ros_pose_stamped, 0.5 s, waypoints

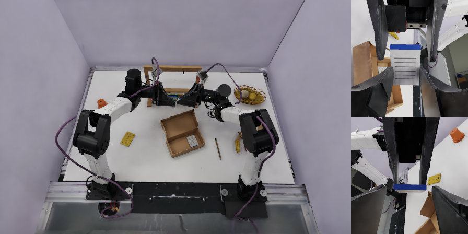R 360 -12 240, 10 99 10, 66 1 -75, 70. L 352 24 231, -5 -100 -8, -65 -3 76, 43. Camera -149 10 974, 50 0 -87, 1 -100 1
right_pose: {position: {x: 0.3605, y: -0.0115, z: 0.2398}, orientation: {x: -0.639, y: -0.202, z: -0.293, w: 0.683}}
right_gripper: {position: 0.0700}
left_pose: {position: {x: 0.3518, y: 0.0236, z: 0.2310}, orientation: {x: 0.682, y: -0.271, z: 0.220, w: 0.642}}
left_gripper: {position: 0.0431}

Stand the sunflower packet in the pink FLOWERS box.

right_pose: {position: {x: 0.3602, y: -0.0116, z: 0.2407}, orientation: {x: -0.638, y: -0.200, z: -0.292, w: 0.684}}
right_gripper: {position: 0.0305}
left_gripper: {position: 0.0317}
